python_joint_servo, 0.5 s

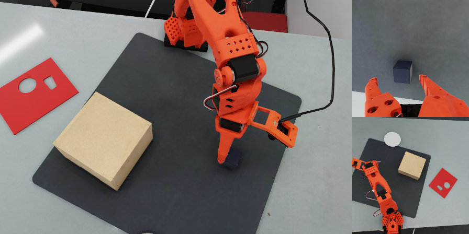R joints -26 20 -9 66 -39, 243 112 61, 20 10 -98, -94 29 -16, 56. Camera 419 45 514, -40 -7 -91, -16 99 -1
arm.servo_j([-0.445, 0.354, -0.162, 1.155, -0.681])
arm.gripper.move(0.056)

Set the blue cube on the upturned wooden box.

arm.servo_j([-0.447, 0.471, -0.161, 1.001, -0.681])
arm.gripper.move(0.055)
